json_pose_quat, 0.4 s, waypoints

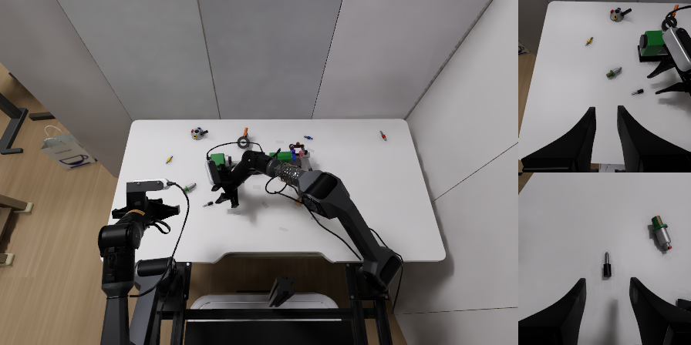R 272 179 59, -22 61 -76, 94 34 0, 45. L 168 316 259, 64 3 -77, 6 -100 1, 22. Camera -126 32 1012, 46 0 -89, 0 -100 0
{"right": {"position": [0.272, 0.179, 0.059], "rotation": [0.283, -0.540, -0.767, -0.198], "gripper": 0.045}, "left": {"position": [0.168, 0.316, 0.259], "rotation": [0.005, -0.940, -0.028, -0.341], "gripper": 0.022}}

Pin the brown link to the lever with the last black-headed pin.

{"right": {"position": [0.273, 0.183, 0.062], "rotation": [0.288, -0.537, -0.766, -0.205], "gripper": 0.046}, "left": {"rotation": [0.007, -0.940, -0.028, -0.340], "gripper": 0.025}}
